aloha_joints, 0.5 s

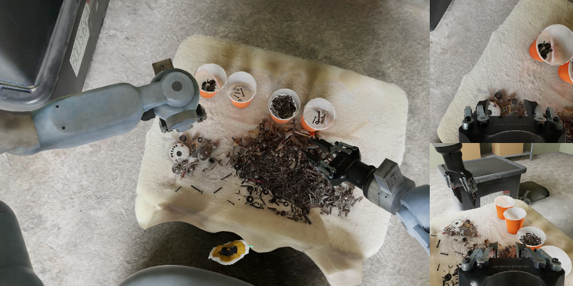R joints 9 24 -75 97 61 4 -20, 482 -129 171, 39 75 -54, 89 -46 0, 30. L joints -7 -50 58 -92 -154 1 -74, 482 154 99, 12 1 -99, 54 -84 5, 61. Camera 132 -10 1302, 26 7 -96, 25 -97 0
[-0.127, -0.874, 1.013, -1.613, -2.687, 0.014, -1.292, 0.59, 0.154, 0.418, -1.309, 1.699, 1.062, 0.073, -0.349, 0.29]

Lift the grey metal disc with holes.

[0.023, -0.786, 0.975, -1.743, -2.630, -0.166, -1.225, 0.59, 0.154, 0.418, -1.309, 1.699, 1.062, 0.073, -0.349, 0.29]
